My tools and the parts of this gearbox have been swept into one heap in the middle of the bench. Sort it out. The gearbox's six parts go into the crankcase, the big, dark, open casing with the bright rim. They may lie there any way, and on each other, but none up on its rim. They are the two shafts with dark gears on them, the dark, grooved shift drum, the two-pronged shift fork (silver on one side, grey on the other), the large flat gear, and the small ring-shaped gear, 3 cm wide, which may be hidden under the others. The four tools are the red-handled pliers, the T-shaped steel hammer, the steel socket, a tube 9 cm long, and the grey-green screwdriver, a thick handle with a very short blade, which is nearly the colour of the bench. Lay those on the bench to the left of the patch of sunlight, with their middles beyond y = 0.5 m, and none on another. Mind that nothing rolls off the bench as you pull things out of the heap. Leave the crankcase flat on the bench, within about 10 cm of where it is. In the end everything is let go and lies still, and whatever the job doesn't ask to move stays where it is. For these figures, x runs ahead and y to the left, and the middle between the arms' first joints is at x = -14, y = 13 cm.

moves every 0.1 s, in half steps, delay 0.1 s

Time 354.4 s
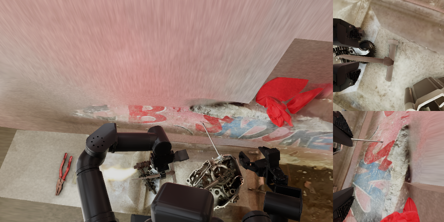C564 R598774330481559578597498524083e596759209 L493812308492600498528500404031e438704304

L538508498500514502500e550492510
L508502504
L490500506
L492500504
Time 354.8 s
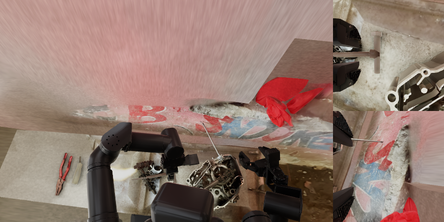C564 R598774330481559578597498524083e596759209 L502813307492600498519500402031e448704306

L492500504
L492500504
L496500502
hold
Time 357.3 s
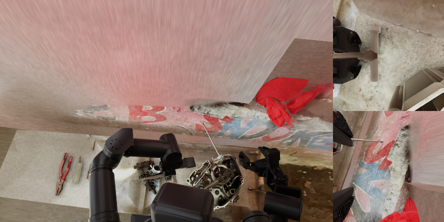C564 R598774330481559578597498524083e596759209 L498826306491600498521500402012e447713304

L480396506502496498490
L440412504502474498490
L412434503504452496490
L382452497504442498490
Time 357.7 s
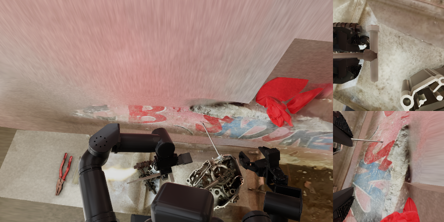C564 R598774330481559578597498524083e596759209 L491809305493600498533500406012e435704303

L374458493504442498490e359452433
L374460493504442498490e367454417
L374458495504444498490
L400466495502454498490
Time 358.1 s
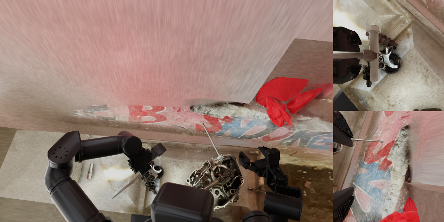C564 R598774330481559578597498524083e596759209 L466802304495600497568502427012e408697290

L424472495502464498490
L464482498502482498490
L488490502
L504494502
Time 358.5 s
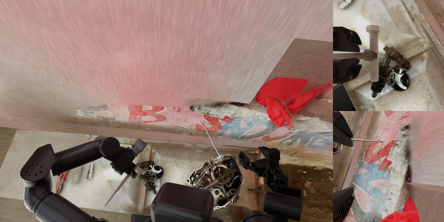C564 R598774330481559578597498524083e596759209 L453798303496600498582502443012e396695277

L504496502
L502496502
L502496502
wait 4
L472512516500492498490
L446522530500484498490
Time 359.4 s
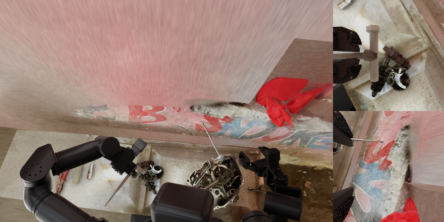C564 R598774330481559578597498524083e596759209 L453798304497600497582501443012e395695277

L410536551502472502490
L402542553502468500490
L390546557502468500490
L392544557502468500490
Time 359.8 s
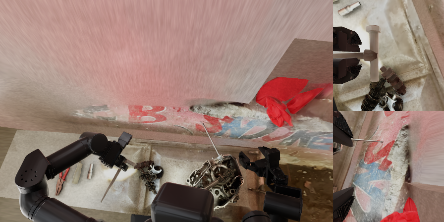C564 R598774330481559578597498524083e596759209 L437804313499600498591500458012e392696272

L392544557502466500490
L392544557502466500490
L398548553502468502490
L408552547500470502490
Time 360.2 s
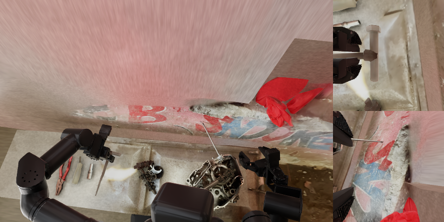C564 R598774330481559578597498524083e596759209 L416812325500600500598500480012e392699272

L442562524498484500490
L466568508
L490558494
L492546492
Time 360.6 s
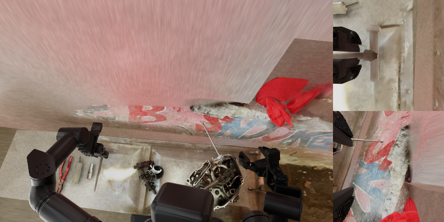C564 R598774330481559578597498524083e596759209 L407823331501600500599499489012e396703277

L492526494500498502514
L494512496500500502514
L494504496500500502512
L494504496500500502506
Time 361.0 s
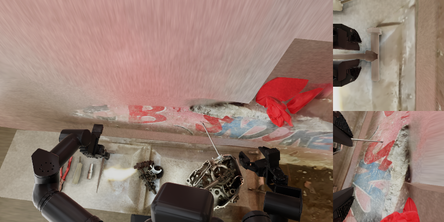C564 R598774330481559578597498524083e596759209 L407827331501600500599499489021e398706278

L494504496
L494504494
L496504494
L498504496
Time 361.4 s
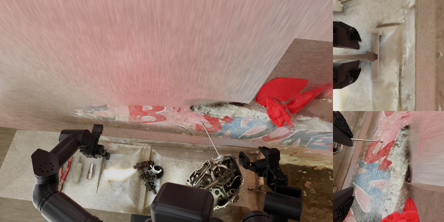C564 R598774330481559578597498524083e596759209 L407827331500600500599500489025e397706278

hold
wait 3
L500458498
L504416498
L550406494512510498511
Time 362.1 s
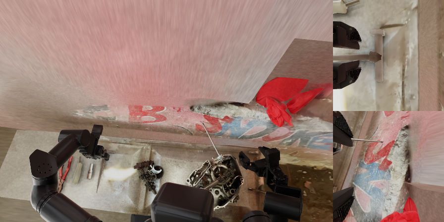C564 R598774330481559578597498524083e596759209 L406824329499600499599501489025e396704275

L596418487524522496511
L632450465526530494522
L640470465530532496517
L644484457530532496525
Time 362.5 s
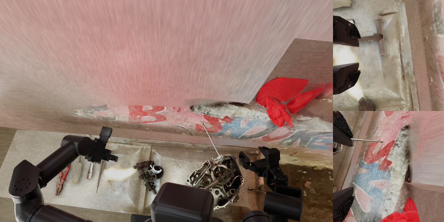C564 R598774330481559578597498524083e596759209 L424811325500599515597503475040e388699264

L642490451528532496518
L642498449528534498522
L644504447528534498515
L644512445526534496517
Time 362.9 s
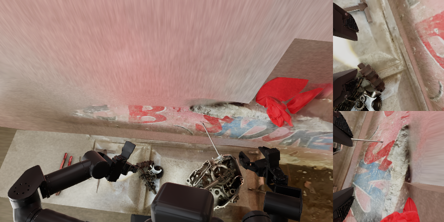C564 R598774330481559578597498524083e596759209 L452808318507593536589511455065e388703262

L642518445524532496511
L616520451520526498511
L596520455514522498507
L550514476506512500500e526520530
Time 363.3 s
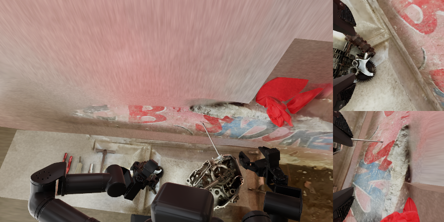C564 R598774330481559578597498524083e596759209 L477811310516585550579519441080e394711270

L518506488
hold
hold
hold
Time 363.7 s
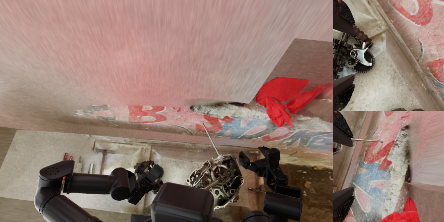C564 R598774330481559578597498524083e596759209 L481812307518585550576520438083e397714274

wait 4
L506524516
L510548534
L514554536
L512546532
L512536522
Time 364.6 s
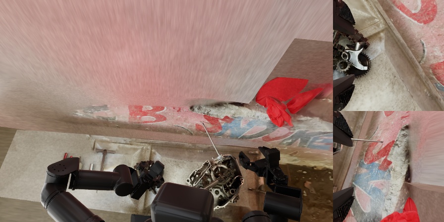C564 R598774330481559578597498524083e596759209 L482820313518585550576520439083e401717277

L510528516
L508516508502500498460
L506506502502500498460
L504502498500502500460
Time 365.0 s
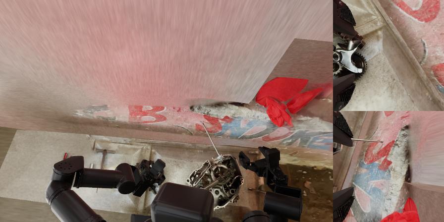C564 R598774330481559578597498524083e596759209 L483825316518584551577520439074e403719279

L502500498500502500460
L504500498500500500460
L502500498500500500460
hold
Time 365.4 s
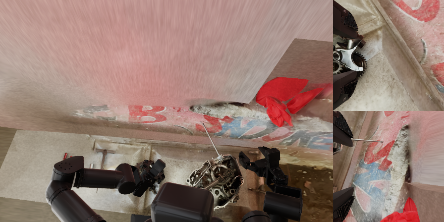C564 R598774330481559578597498524083e596759209 L483825316518584551576521439068e403719279

hold
hold
L504476502
L508450506
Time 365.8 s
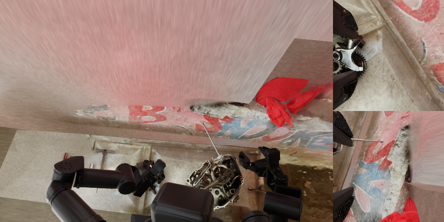C564 R598774330481559578597498524083e596759209 L484825316518584550576520439068e403719279

L512412508
L516392504
L530404482496524498490
L542424468492548498490
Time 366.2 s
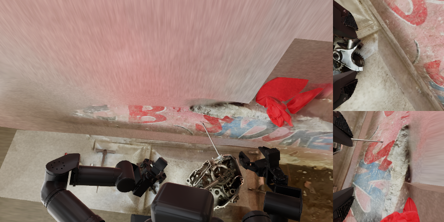C564 R598774330481559578597498524083e596759209 L487810313520585548574519436068e401712280

L546434456492556498490
L550436452492554498490
L552438448490554500490
L556438446490556500490
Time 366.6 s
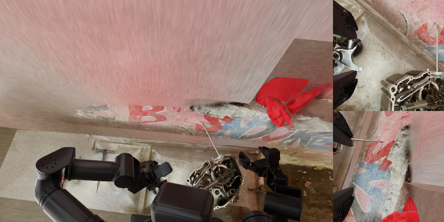C564 R598774330481559578597498524083e596759209 L496798302536589529545510411068e401701283

L556440446492556498490
L554442448492554498490
L542452460494544498490
L534460474498534498490
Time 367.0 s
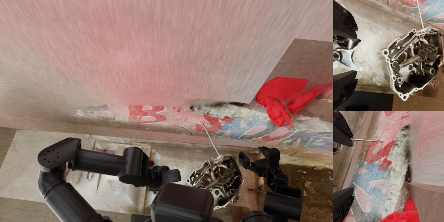C564 R598774330481559578597498524083e596759209 L506788288544590504508501400068e407693289

L518480490500516500490
L508490502
L500496504
L502496506
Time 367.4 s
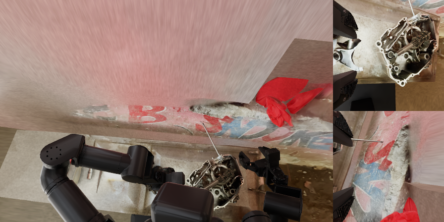C564 R598774330481559578597498524083e596759209 L510784285544590498497499400068e410689292

L502498506
L500498506
L500498504
hold
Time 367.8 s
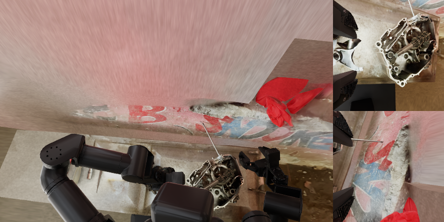C564 R598774330481559578597498524083e596759209 L510784286544590499497500400068e410689292

hold
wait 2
L538504492498516500490
L576506483494532500490
L614510473490546498490
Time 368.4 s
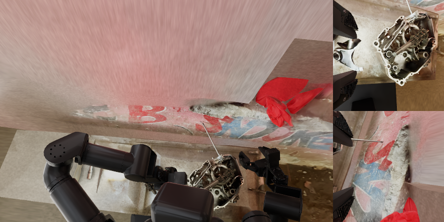C564 R598774330481559578597498524083e596759209 L514784285543590495490499400068e416689295

L632512469488552498490
L640514465486554498490
L638514467486552498490
L632520469488552500490
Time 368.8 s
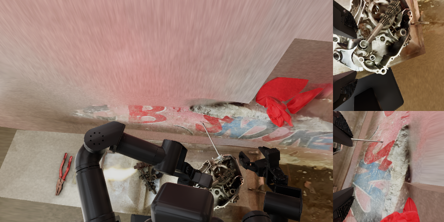C564 R598774330481559578597498524083e596759209 L539786279538588471455490411068e443692306

L626524469488552500490
L586552477492534500490e564702468
L564574480492514496490e523746432
L536588478492504498490e509698422
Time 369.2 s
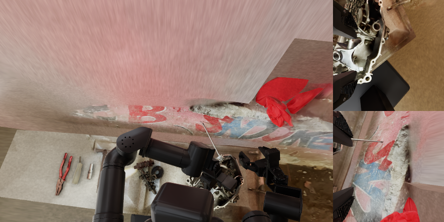C564 R598774330481559578597498524083e596759209 L559793276526587458431487429068e463711304

L518596480492498498490e505638430
L506578478492496500490
L500552488
L500528494500502500514
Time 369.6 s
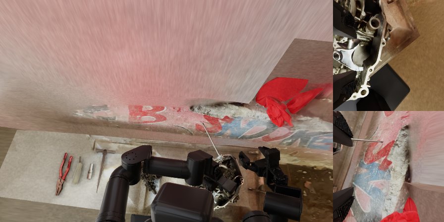C564 R598774330481559578597498524083e596759209 L562808274528585456431486429068e464736294

L498512490498502500511
L500502492498502500509
L500502494498500500505
hold
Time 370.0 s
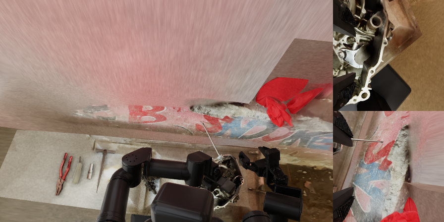C564 R598774330481559578597498524083e596759209 L562810274527585455430486430077e465738292

L500502496
hold
hold
L488468516
L478436532
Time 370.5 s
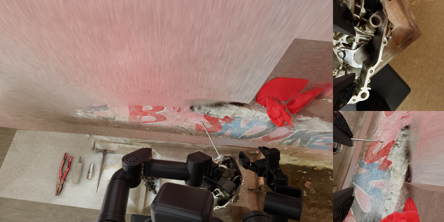C564 R598774330481559578597498524083e596759209 L562810273527585455430485430078e464737293

L458420552504492504500
L442422556504484508500
L416450551506468514491
L398478543506456518491
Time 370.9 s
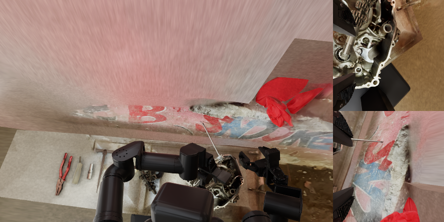C564 R598774330481559578597498524083e596759209 L552796282527587458438483424077e456732297

L388494533506450520486
L390494531506450520489
L390494527506452520487
L390496529506450520491
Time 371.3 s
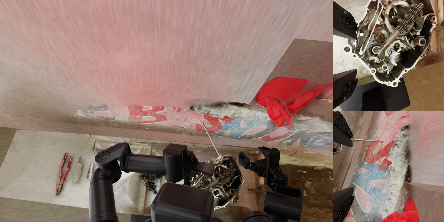C564 R598774330481559578597498524083e596759209 L530795290526593472471480406064e442732295

L390502531504450522488
L376504541506440524491e430418517
L350518547508432528490e414436497
L334528551508424532494e402444483
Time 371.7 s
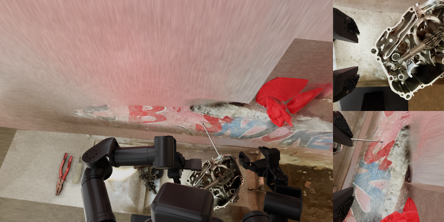C564 R598774330481559578597498524083e596759209 L515798294522596481495482402051e433725296

L328550549506424532494e400454473
L332570547506426532500e408464465
L364570535504442526500e434476471
L414556515500466518500
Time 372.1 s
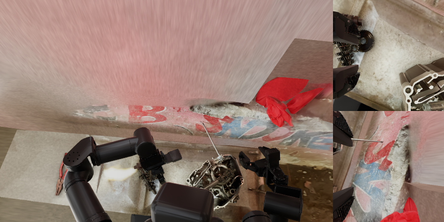C564 R598774330481559578597498524083e596759209 L489808303511599493539490408045e418719292

L466526506500486508500
L486510502
hold
hold
